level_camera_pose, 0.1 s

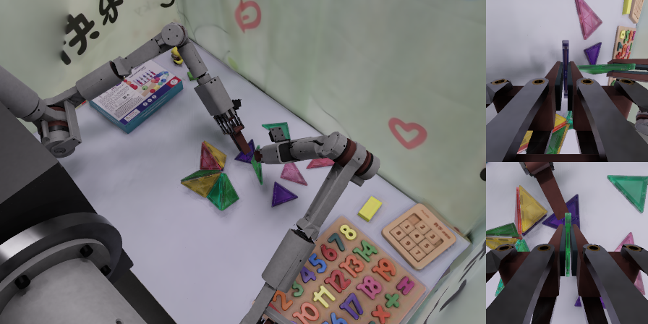R 34 802 535, -36 80 48, 92 21 34, 4. L -6 839 583, 48 69 -54, 45 -73 -52, 5. Camera 892, -1 84 54, 100 1 0
R509701384464580548592521534004 L499710396548569446545427448005

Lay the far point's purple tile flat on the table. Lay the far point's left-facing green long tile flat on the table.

R512701386470578555592538496000 L499711396548569446546428448000
